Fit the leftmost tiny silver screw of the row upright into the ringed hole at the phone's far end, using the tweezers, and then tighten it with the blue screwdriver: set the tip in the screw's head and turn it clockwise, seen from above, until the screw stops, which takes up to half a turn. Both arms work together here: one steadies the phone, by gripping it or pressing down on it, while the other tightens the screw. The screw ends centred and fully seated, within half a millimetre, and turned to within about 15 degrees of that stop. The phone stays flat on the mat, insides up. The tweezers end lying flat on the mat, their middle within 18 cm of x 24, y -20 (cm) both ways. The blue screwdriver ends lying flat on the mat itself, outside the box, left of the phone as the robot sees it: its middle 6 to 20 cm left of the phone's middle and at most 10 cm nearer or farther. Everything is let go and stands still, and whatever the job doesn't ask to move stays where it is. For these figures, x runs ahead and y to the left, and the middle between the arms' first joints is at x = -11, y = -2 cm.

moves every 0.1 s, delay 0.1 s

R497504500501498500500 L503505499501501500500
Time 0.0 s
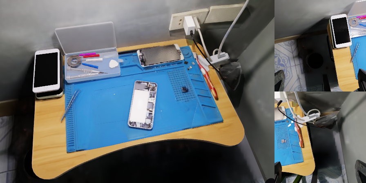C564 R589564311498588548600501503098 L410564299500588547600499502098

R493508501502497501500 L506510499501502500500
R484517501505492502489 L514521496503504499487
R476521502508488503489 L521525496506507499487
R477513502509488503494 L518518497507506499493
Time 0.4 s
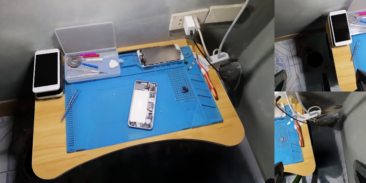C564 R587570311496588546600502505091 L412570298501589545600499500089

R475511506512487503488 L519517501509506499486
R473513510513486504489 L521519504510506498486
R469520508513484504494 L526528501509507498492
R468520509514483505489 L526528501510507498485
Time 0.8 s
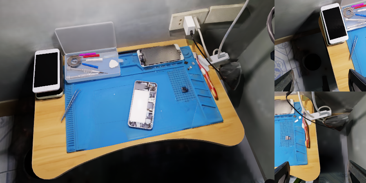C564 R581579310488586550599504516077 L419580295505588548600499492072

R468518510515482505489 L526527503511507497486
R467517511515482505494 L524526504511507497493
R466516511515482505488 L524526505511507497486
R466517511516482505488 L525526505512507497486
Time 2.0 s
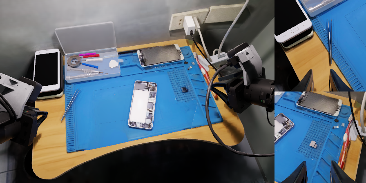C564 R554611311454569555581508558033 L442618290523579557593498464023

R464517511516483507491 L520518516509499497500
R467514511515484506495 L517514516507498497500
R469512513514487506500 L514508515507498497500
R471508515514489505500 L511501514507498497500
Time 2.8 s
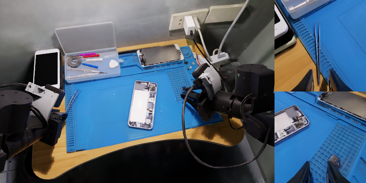C564 R540629314439560552567504575024 L450628293525575561593499463023

R486502507505497503500 L501498503
R488504505504498503500 L501499502
R490503505503499502500
R492502504502500502500
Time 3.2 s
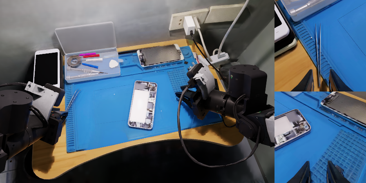C564 R536630316436557552564502576024 L450628294525574562593500463023

R493502504
R493503504
R493504503
R494502503
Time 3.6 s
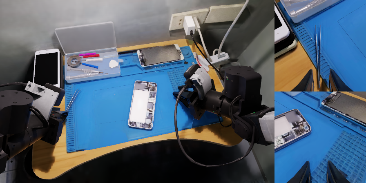C564 R535632317436556553564502577024 L451628295525573563593500464023

R496499502
R497498502
R497498501
R497499500
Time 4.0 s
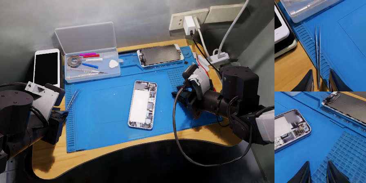C564 R534633317436555553565501576024 L451628295525573563593500464023

R497499500
R498500500
hold
hold
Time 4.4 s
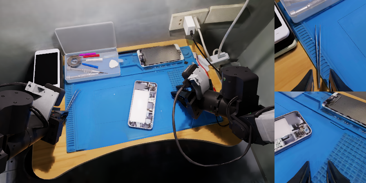C564 R534632317436555553565501576024 L451628294525573563593500464023

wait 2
L500502501
L500503502
L501504506500499499500
L502504510
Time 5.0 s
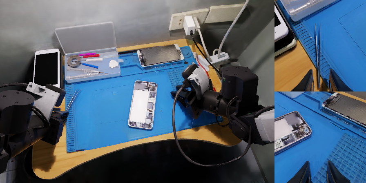C564 R534632317436555553565502576024 L451629294525574562593500464023

L503505513502499498500
L504503514503499498500
L503501514504499498500
L503500513504499498500
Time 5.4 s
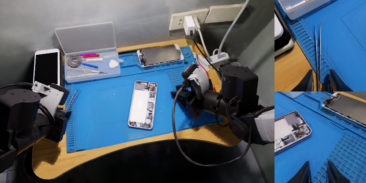C564 R534632317436555554565502576024 L451632296524575562593500464023

L502501512504499498500
L501501510503499498500
L500501508503499498500
L500500506503500498500
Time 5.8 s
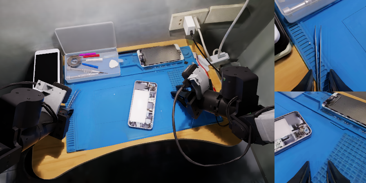C564 R534632317436555553565502576024 L452634299524574563593500464023

L500500505
L500500504
L499500503
L499500501
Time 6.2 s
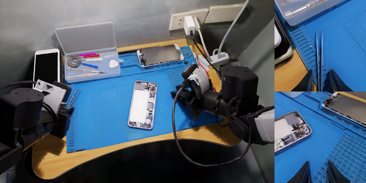C564 R534632317436555553565502576024 L452634300525572565594500465023

hold
hold
L499500501500500500485
L500501500500500500485
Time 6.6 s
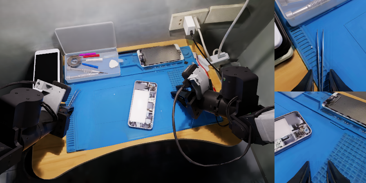C564 R534632317436555553565502576024 L452634300525572565594499465015

L500501500500500500493
hold
hold
hold
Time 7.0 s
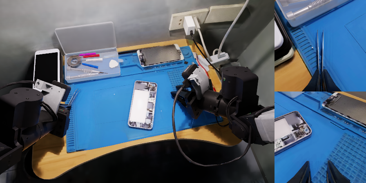C564 R534632317436555553565502576024 L452634300525571565594499465006

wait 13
L500501499499500500513
L500500499499500500513
L500500499499500500507
hold
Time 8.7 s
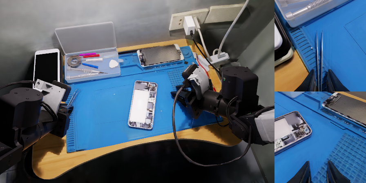C564 R534632317436555553565502576024 L452634300525571565594499465018

hold
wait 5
L499500500500500501488
L500500500500500501488
L500500500500500500495
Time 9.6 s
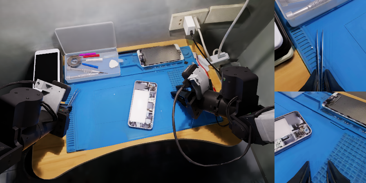C564 R534632317436555553565502576024 L452634300524572565594500465004

hold
hold
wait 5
L501500500500501500515
L501500500500501500515
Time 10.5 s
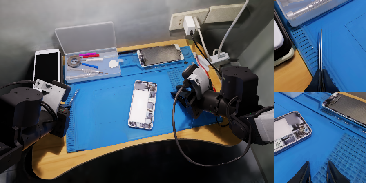C564 R534632317436555553565502576024 L452634300525572565594499465006

L499500500500500500509
L498501501
L498501501
L497501501
L498501501
L498501501
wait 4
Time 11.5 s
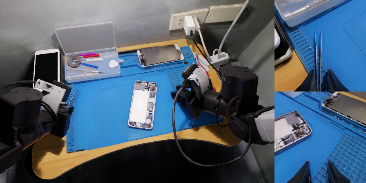C564 R534632317436555553565502576024 L452634300526572565593498464018

hold
L499500499500500501489
L500500499500500501489
L501500499500500500495
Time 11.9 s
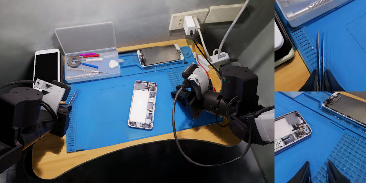C564 R534632317436555553565502576024 L452634301524572565594500466008

L503500498
L503500498
L502500498
L502500498
L502500498
L501500499
hold
L502500499
L502500499
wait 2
L501500499500501500514
L501499499500501500514
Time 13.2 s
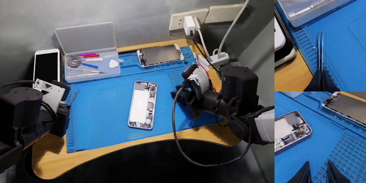C564 R534632317436555553565502576024 L452634301524572565594500466007

L499499500500500500509
L497499501
L496499502
L497499502
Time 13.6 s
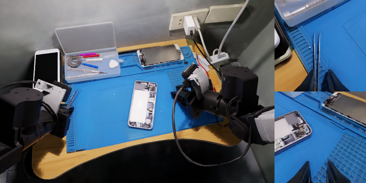C564 R534632317436555553565502576024 L453634300526572564593498464018

L498499501
L498499501
L499499501
L499499502
hold
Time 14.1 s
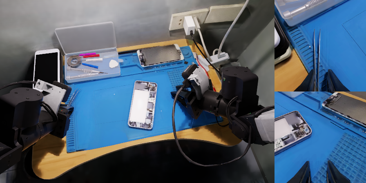C564 R534632317436555553565502576024 L452634300526572564593499464018

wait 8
L500499501501500500489
L501499501500500500489
L502499500500501500495
L503499500
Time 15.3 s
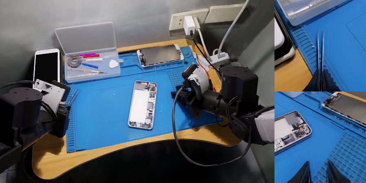C564 R534632317436555553565502576024 L451634300524572565594500466006

L503499500
L503499500
L502499500
hold
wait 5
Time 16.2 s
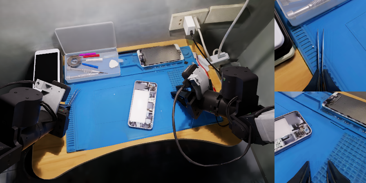C564 R534632317436555553565502576024 L451634300524572565594500465006

hold
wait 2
L501499501501500499513
L501499501501500499513
L500499501501499500508
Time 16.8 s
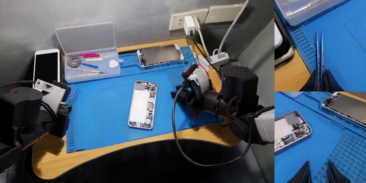C564 R534632317436555553565502576024 L452634300525572564593499464014

hold
hold
hold
hold
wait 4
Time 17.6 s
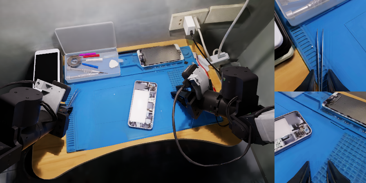C564 R534632317436555553565502576024 L452634300525572564594500465018

hold
L500500500500500499489
L500501500500500500489
L500501500500500500495
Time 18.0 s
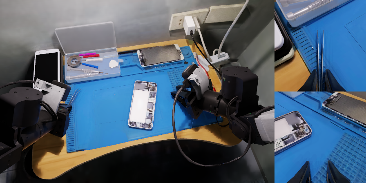C564 R534632317436555553565502576024 L452634300525572565594500465009

hold
hold
hold
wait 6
L500501499499500500513
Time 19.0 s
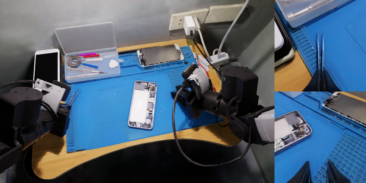C564 R534632317436555553565502576024 L452634300525572565594499465006

L500500499500500500513
L500500499500500500507
hold
hold
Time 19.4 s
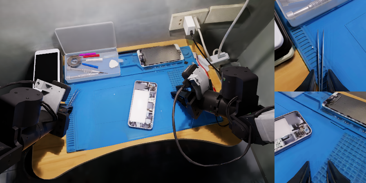C564 R534632317436555553565502576024 L452634300524572565594500465018

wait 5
L500500500500500500489
L500499500500500500489
L500499500500500500495
hold
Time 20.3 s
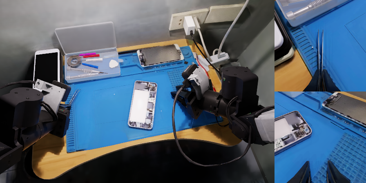C564 R534632317436555553565502576024 L452634300524572565594500465005

hold
hold
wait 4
L500500501500501500514
L500500501500500500514
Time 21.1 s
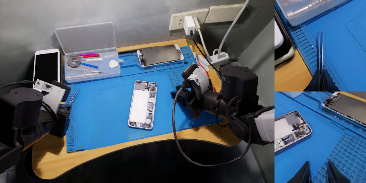C564 R534632317436555553565502576024 L452634300524572565594500465007

L500500501500500500508
hold
hold
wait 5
L501500500500500500489
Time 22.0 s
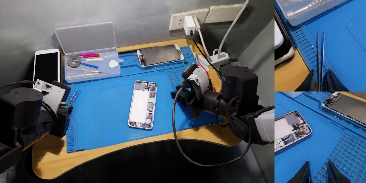C564 R534632317436555553565502576024 L452634300524572565594500465018

L501500500500500500489
L500499500500500500495
L500500501
L500499501
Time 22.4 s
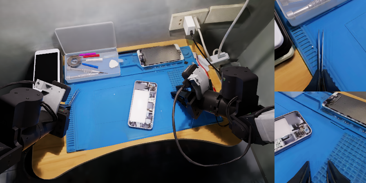C564 R534632317436555553565502576024 L452634300524572565594500465005

L501500500
L501500500
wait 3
L500498500
L500497500
L501493500
L501488500
L505483500
L509478500501501499500
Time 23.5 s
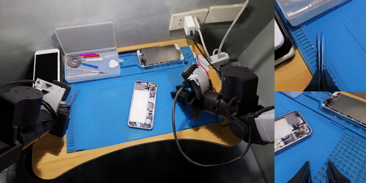C564 R534632317436555553565502576024 L452633300524573564594500465005

L518480501501502499500
L524483501500502500500
L532488503500504500500
L536492506499504500500
